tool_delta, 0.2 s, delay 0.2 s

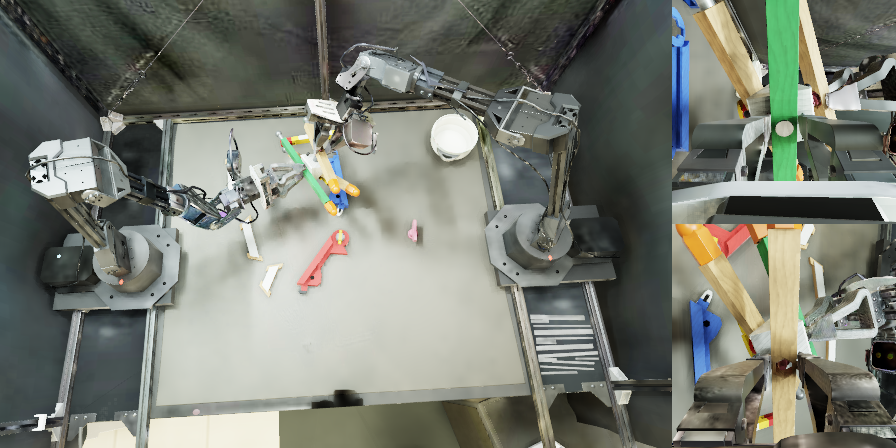R -40 829 475, -43 81 -40, -85 -51 -12, 20. L -87 869 445, 85 5 53, 4 -100 3, 20. Camera 1022, -1 94 34, 100 1 0

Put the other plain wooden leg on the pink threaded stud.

R500497499502503502480 L502499500500500500480
